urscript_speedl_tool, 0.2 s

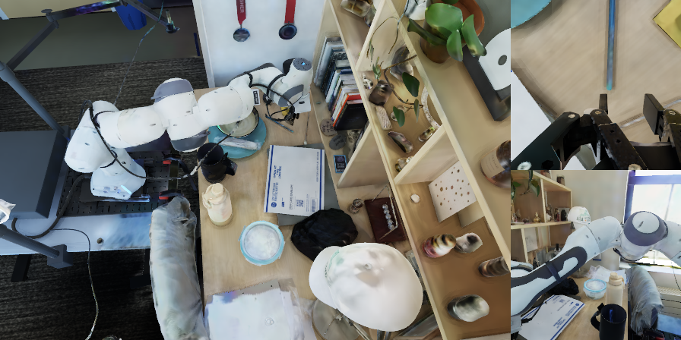R 173 1185 851, 2 100 3, 59 -4 81, 40. Camera 1266, 0 89 45, 100 0 0

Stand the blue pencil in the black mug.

speedl(in_tool([0.000, -0.002, -0.002, 0.02, 0.02, 0.02]), a=5)
rq_move(141)
